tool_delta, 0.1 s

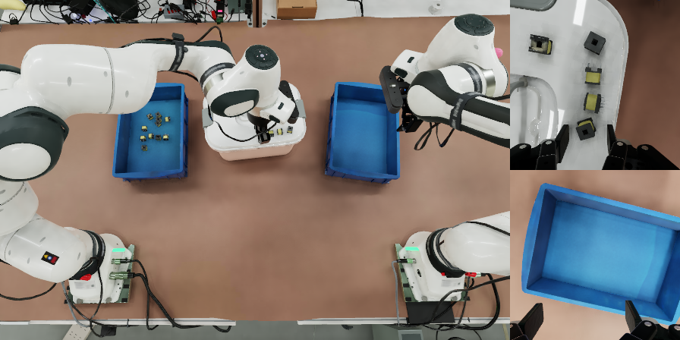R 414 800 462, 0 100 1, -12 -1 99, 90. L 9 865 442, 0 100 0, 25 0 -97, 47. Camera 1040, -1 94 35, 100 1 0

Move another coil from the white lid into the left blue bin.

R500500500 L504498500499500500500
